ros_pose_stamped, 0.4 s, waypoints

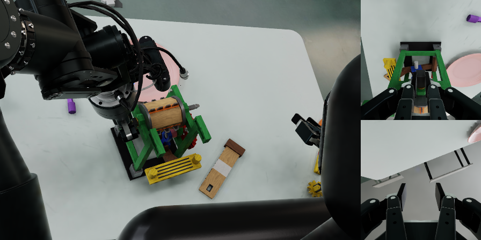R 345 -347 151, 87 14 -48, 5 93 37, 45. L 339 71 171, 7 -30 -95, 97 25 0, 16. Camera 3 203 857, 42 -30 -85, -15 -95 27
right_pose: {position: {x: 0.3454, y: -0.3466, z: 0.1512}, orientation: {x: 0.113, y: 0.852, z: 0.150, w: 0.489}}
right_gripper: {position: 0.0454}
left_pose: {position: {x: 0.3390, y: 0.0710, z: 0.1705}, orientation: {x: 0.605, y: 0.780, z: -0.097, w: 0.123}}
left_gripper: {position: 0.0161}

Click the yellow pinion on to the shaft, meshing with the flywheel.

right_pose: {position: {x: 0.2206, y: -0.4228, z: 0.0750}, orientation: {x: -0.025, y: 0.908, z: 0.037, w: 0.417}}
right_gripper: {position: 0.0464}
left_pose: {position: {x: 0.3390, y: 0.0709, z: 0.1706}, orientation: {x: 0.605, y: 0.781, z: -0.098, w: 0.123}}
left_gripper: {position: 0.0000}
